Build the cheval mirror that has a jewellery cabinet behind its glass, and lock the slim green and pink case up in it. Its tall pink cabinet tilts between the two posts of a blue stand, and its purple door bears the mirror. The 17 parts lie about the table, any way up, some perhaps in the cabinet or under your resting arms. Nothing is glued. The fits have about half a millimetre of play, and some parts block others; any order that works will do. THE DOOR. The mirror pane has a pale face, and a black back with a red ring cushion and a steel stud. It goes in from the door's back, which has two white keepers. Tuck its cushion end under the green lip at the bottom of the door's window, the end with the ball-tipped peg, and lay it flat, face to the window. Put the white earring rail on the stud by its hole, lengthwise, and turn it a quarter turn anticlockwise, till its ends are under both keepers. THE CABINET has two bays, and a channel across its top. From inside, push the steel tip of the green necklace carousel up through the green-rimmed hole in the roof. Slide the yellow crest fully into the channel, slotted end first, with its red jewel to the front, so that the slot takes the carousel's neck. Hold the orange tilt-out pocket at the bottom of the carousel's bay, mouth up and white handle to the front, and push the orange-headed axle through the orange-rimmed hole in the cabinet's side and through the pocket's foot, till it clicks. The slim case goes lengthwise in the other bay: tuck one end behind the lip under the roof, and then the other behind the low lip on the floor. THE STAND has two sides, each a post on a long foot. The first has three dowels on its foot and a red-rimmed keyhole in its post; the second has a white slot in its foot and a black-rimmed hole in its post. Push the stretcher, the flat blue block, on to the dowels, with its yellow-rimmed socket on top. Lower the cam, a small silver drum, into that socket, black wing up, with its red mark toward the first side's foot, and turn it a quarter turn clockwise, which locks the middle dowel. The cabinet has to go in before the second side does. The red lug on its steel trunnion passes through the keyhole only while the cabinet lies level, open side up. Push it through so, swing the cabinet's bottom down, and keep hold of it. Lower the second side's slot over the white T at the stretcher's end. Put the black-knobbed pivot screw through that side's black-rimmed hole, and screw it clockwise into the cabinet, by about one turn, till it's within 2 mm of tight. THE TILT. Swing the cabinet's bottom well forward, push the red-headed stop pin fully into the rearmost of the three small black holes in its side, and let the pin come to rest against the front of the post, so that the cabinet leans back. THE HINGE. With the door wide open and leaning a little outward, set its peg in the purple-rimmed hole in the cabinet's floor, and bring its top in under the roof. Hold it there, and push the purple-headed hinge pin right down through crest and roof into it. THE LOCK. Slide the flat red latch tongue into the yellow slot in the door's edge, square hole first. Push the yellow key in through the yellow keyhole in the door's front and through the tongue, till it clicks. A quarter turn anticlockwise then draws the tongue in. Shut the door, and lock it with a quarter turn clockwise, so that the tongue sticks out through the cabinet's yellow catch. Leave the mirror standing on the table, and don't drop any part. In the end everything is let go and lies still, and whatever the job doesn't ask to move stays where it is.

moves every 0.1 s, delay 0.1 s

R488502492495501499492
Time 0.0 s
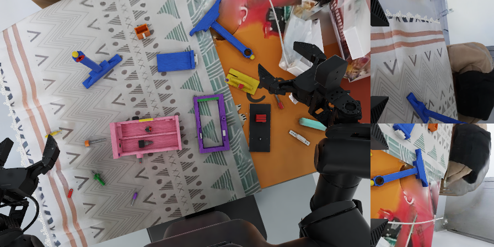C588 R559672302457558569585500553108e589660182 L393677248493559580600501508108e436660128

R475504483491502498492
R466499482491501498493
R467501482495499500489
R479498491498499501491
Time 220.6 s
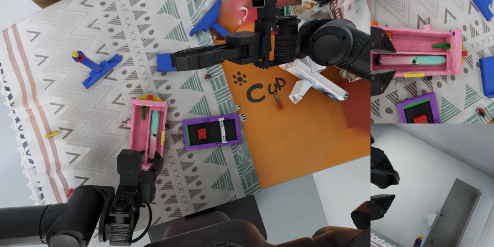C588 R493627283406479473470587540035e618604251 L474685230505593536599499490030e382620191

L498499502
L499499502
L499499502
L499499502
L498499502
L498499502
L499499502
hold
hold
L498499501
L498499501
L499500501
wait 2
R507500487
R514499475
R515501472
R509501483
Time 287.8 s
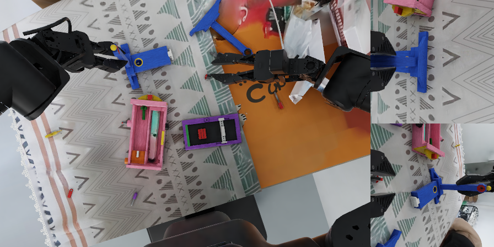C588 R522687293414550509509498600030e627604238 L455679300549586513473501596020e397585220

R516509490499506500500 L502500500
R512508491499504500500 L502500500
R510507493499503500500 L502500500
R509506494499503499500 L502500500
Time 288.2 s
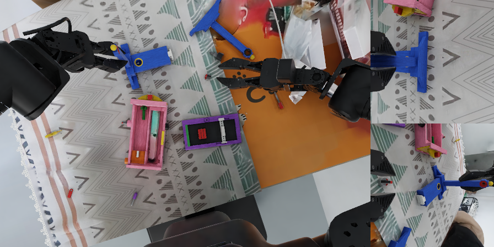C588 R527689290414549515516499599030e629602235 L455679300549586513473501596020e397585220

R508505494499503499500 L502500500
R507504495 L502500500
R507505495499502500500 L502500500
R508505495 L502500500
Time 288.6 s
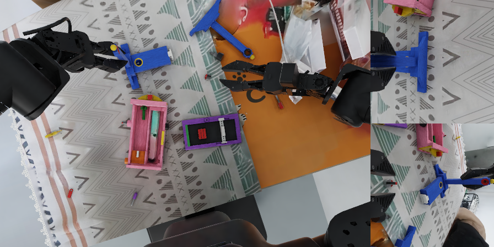C588 R529690289414549517519499598030e630601233 L455679300549586513473501596020e397585220

R507505496 L502500500
R504504498 L502500500
R502503499 L502500500
R502503498 L502500500
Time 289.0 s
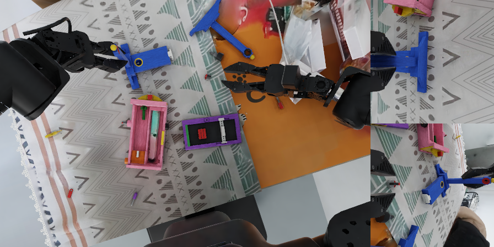C588 R530691288415549518520500598030e629602234 L455679300549586513473501596020e397585220

R502503498 L502500500
R502503499 L502500500
R502502499 L502500500
R502502499 L502500500
R501502499 L502500500
R501502498 L502500500
R501502498 L502500500
R501502499 L502500500
R502502499 L502500500
R502502499 L502500500
R490510500499501499494 L502500500
R479517501499501499494 L502500500
R476516500499500500493 L502500500
R481514502499500500495 L502500500
R486511502 L502500500
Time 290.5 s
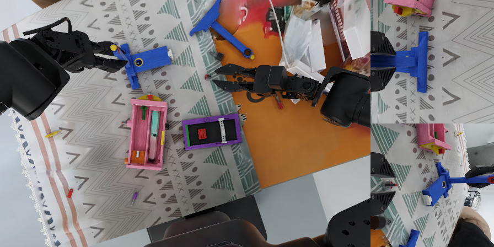C588 R522697289415550518521501598022e627607237 L455679300549586513473501596020e397585220

R487508502 L502500500
R494505502 L502500500
R498502501 L502500500
R501502501500500499478 L502500500
